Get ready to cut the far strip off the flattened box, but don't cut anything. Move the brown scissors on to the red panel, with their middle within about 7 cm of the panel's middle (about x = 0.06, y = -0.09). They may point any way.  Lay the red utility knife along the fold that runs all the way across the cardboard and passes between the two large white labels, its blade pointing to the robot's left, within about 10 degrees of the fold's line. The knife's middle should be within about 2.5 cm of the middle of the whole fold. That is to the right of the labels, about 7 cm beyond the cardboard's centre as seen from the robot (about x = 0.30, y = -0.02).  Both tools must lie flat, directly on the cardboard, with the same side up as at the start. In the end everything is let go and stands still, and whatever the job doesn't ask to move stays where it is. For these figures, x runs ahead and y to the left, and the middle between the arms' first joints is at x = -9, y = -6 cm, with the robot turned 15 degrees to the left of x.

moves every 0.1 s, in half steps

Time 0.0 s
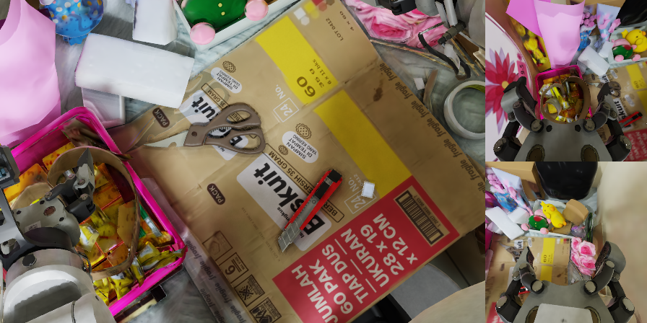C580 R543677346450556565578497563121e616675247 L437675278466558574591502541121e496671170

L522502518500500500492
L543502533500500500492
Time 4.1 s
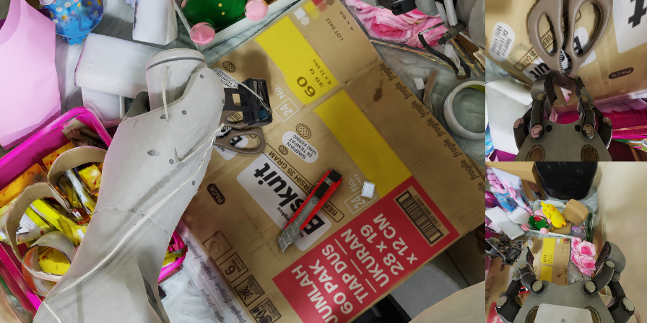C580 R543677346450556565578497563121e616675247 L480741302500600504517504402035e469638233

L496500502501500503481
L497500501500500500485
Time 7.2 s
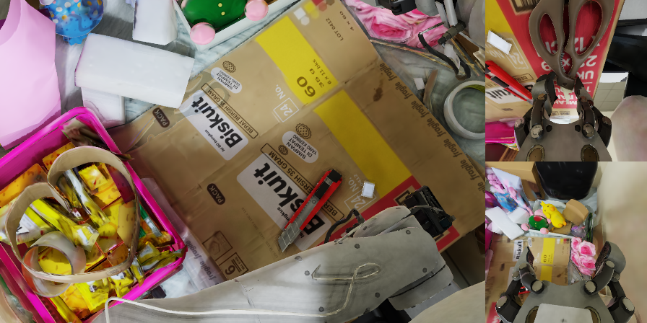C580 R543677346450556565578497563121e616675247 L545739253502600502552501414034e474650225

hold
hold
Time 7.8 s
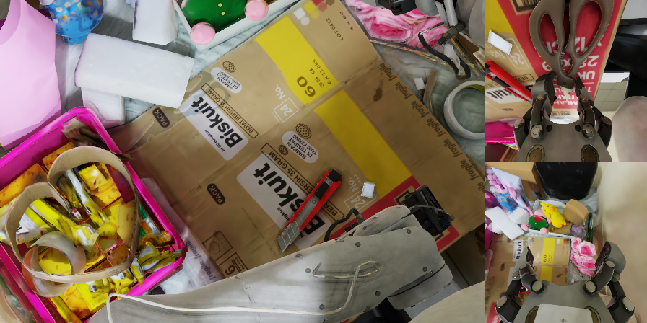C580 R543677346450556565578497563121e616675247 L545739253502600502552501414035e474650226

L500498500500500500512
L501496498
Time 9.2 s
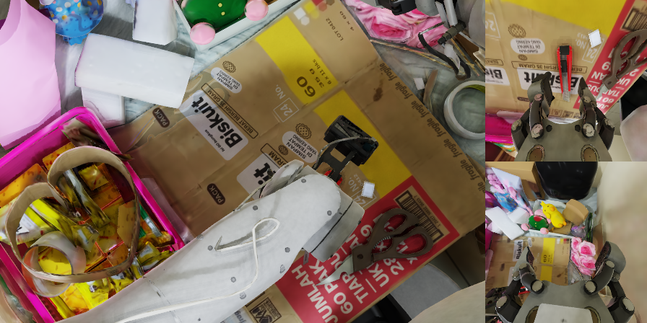C580 R543677346450556565578497563121e616675247 L527732274515598516578499437048e458643220

L500502500
hold
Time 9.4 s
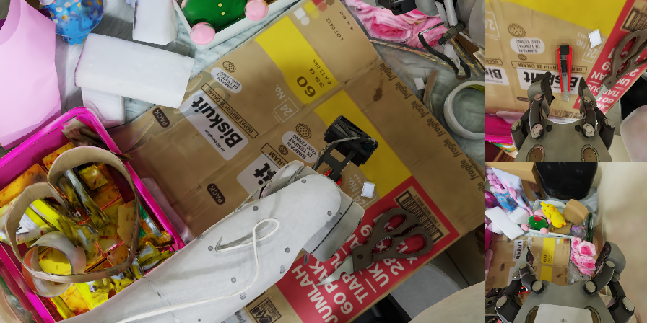C580 R543677346450556565578497563121e616675247 L527732274515598516578498437048e459644220

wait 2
L499518502
L499536502
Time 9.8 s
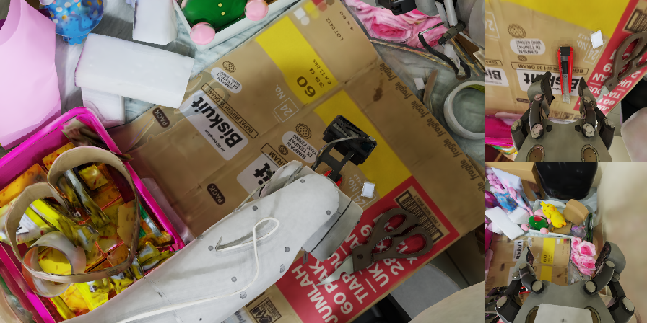C580 R543677346450556565578497563121e616675247 L527734275515598516578499438048e459644220

L499538497
L500532496498498499500
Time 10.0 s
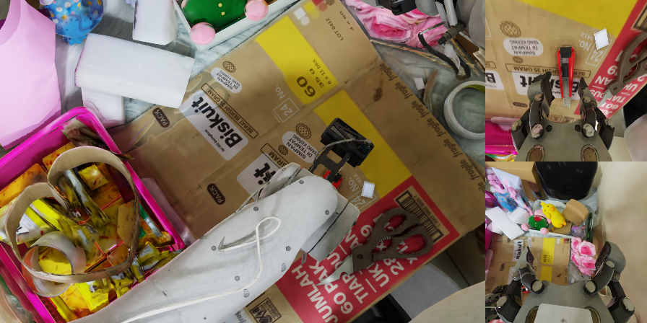C580 R543677346450556565578497563121e616675247 L527737275515598516578498438048e460646219

L501522498
L499518497
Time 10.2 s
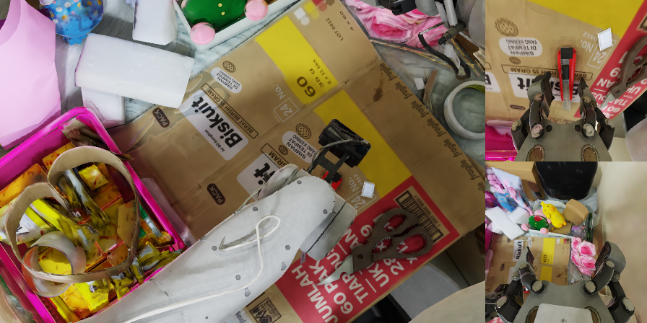C580 R543677346450556565578497563121e616675247 L527739275515598516579498439048e461646219

L501510498500502500463
L499504497500502500463
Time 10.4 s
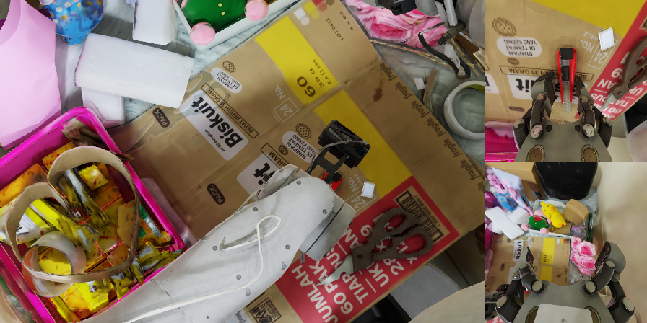C580 R543677346450556565578497563121e616675247 L527740275515597516579498438032e461647219

L501500498500500500475
L501500498499500502485
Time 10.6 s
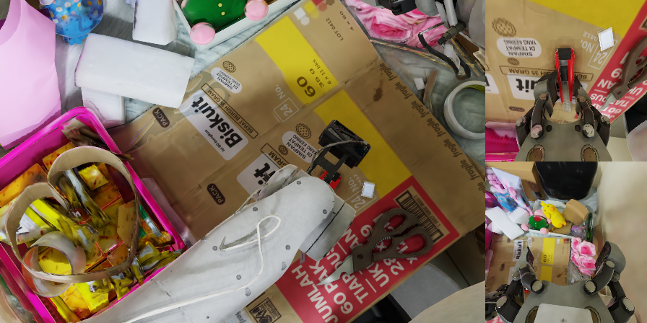C580 R543677346450556565578497563121e616675247 L527740275515598516579498438027e461647219

L501502498499500502485
L501502498500500500485
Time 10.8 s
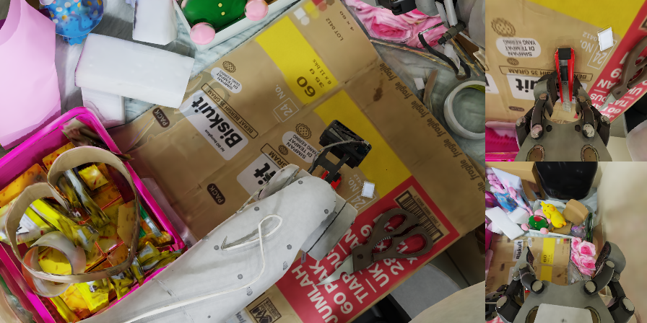C580 R543677346450556565578497563121e616675247 L527740275515598516579498438027e461647219

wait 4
L500480500
L499458502
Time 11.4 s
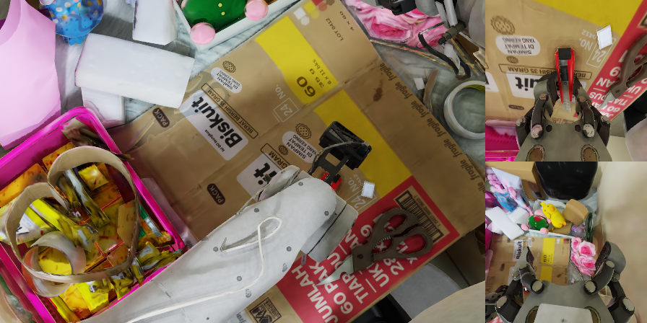C580 R543677346450556565578497563121e616675247 L527738274515598515579498438027e461646219

L490448536502510501490
L480448570503520499490
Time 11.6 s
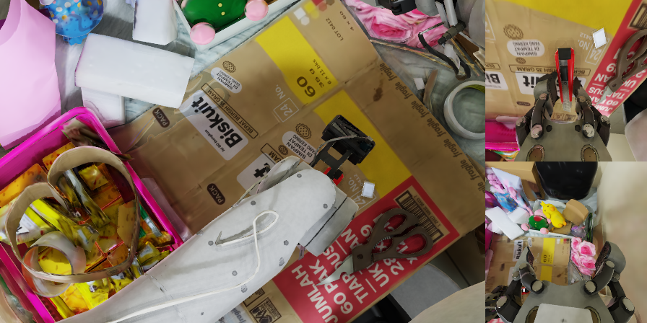C580 R543677346450556565578497563121e616675247 L526734277516598514575498434027e460643222

L468466602503522502490
L460484619505522503490
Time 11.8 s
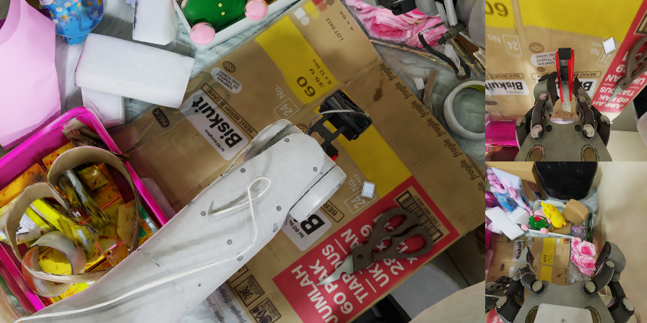C580 R543677346450556565578497563121e616675247 L523732287517598513568498427027e462640226

L460494619505520503490e548486548
L461496612503520502490e558488547
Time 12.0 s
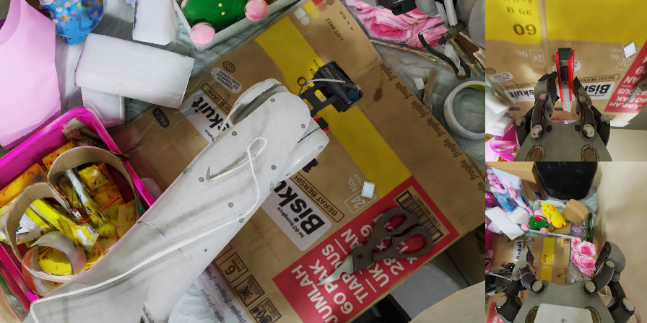C580 R543677346450556565578497563121e616675247 L520732296517598513563500422027e465639230

L476514577502512501490
L483530546502506501490
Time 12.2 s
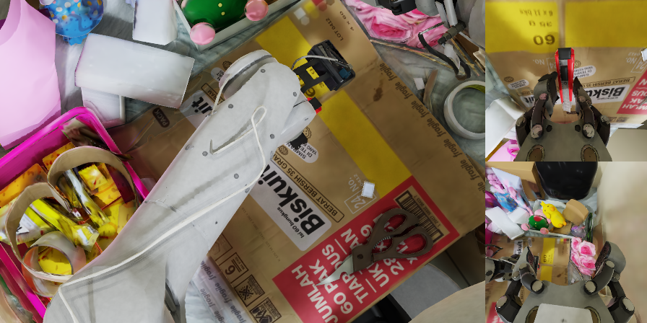C580 R543677346450556565578497563121e616675247 L517734305518598513558501419027e472639234

L495534516
L498530503
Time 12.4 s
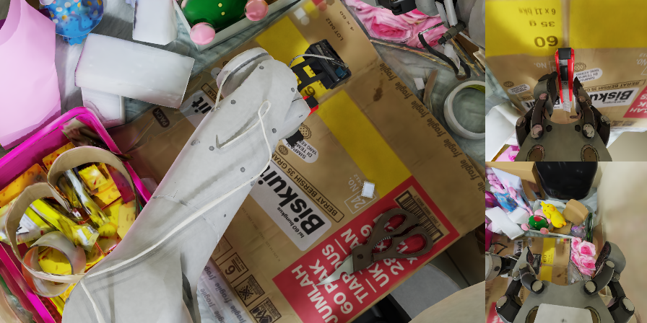C580 R543677346450556565578497563121e616675247 L516737307518598513557501418027e475639235

L502520501
L502514501
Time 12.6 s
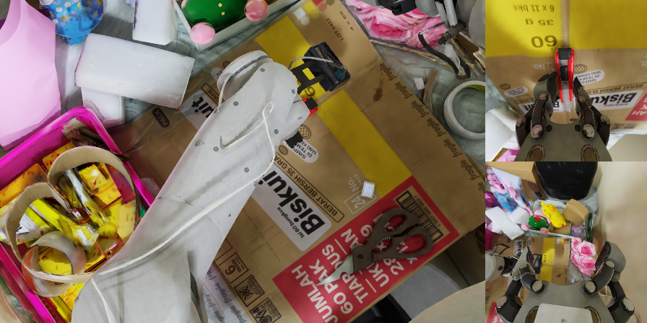C580 R543677346450556565578497563121e616675247 L516739307518598513557501418027e477640236

L502506501
hold
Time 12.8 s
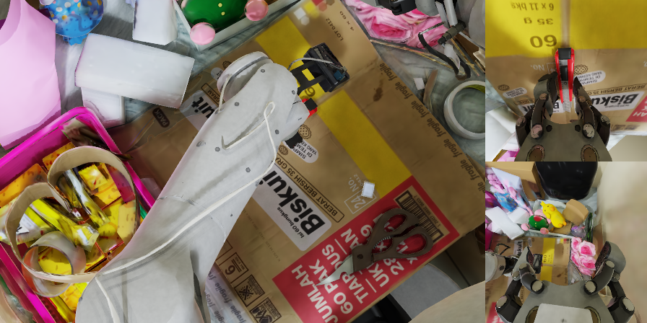C580 R543677346450556565578497563121e616675247 L516740307517598513557501418027e477640236

hold
hold
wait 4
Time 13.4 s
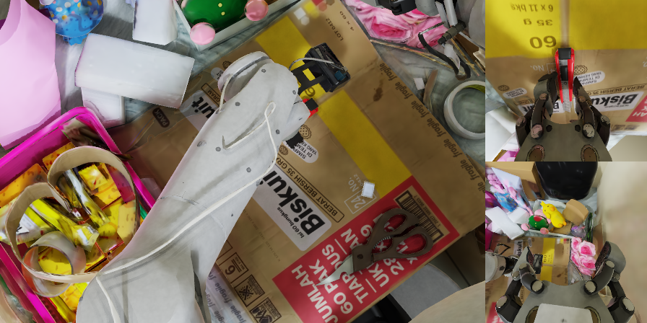C580 R543677346450556565578497563121e616675247 L516740307518598513557500418027e477640236

L499498502500500500528
L500498500500500500528
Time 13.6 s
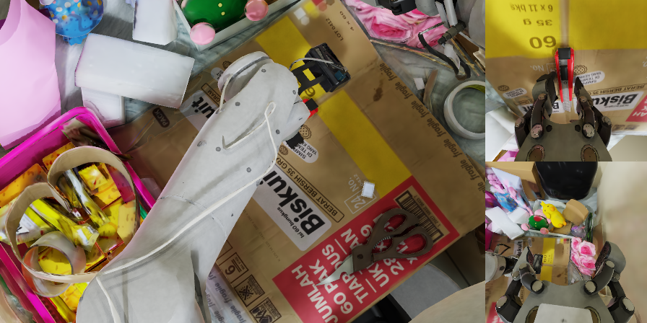C580 R543677346450556565578497563121e616675247 L516740306518598513557500418032e477640236

L499496502500500500522
L501496503500500500505
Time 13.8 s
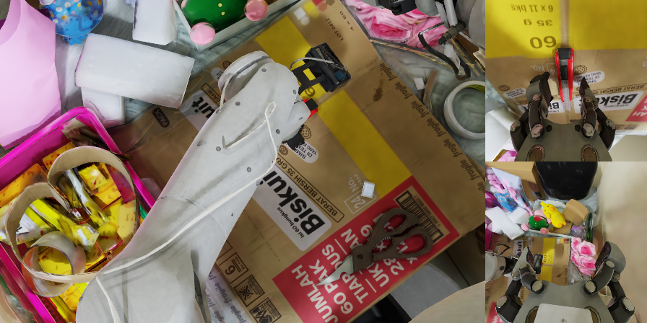C580 R543677346450556565578497563121e616675247 L516740307517598513557501418053e477640236

L500476500
L500456500
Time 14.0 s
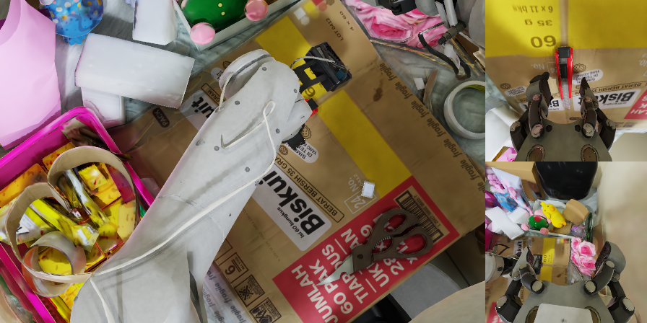C580 R543677346450556565578497563121e616675247 L516738306517598512557500418053e476640236

L501426503
L501410503
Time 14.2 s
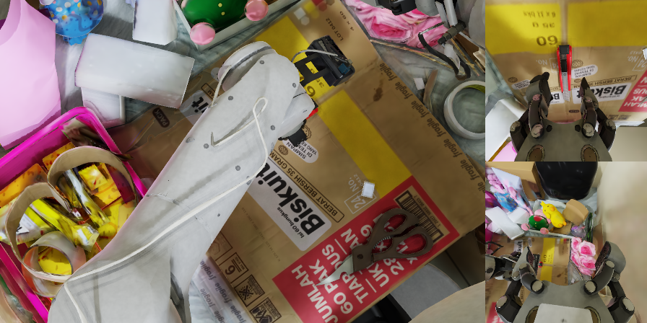C580 R543677346450556565578497563121e616675247 L516732306517598512557500418053e472637235

L501418506
L500432504
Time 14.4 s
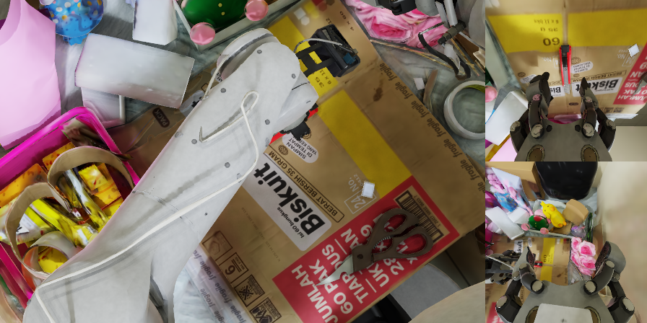C580 R543677346450556565578497563121e616675247 L516721307517598512557500418053e468634235

L500464500e485498493
L500488500e497506493
